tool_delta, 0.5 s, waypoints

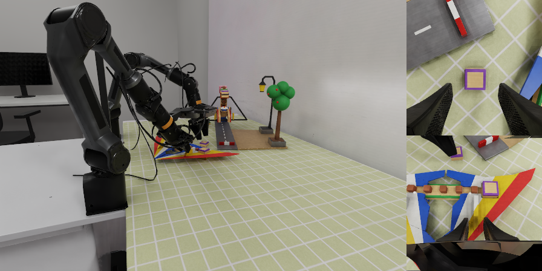R -65 266 748, 39 76 51, 83 -4 -56, 24. L -2 274 937, 22 97 -11, -44 0 -90, 57. Camera 319, 0 28 96, 100 -1 0

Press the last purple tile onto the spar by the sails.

R511511496495503509501 L508501516500503501501
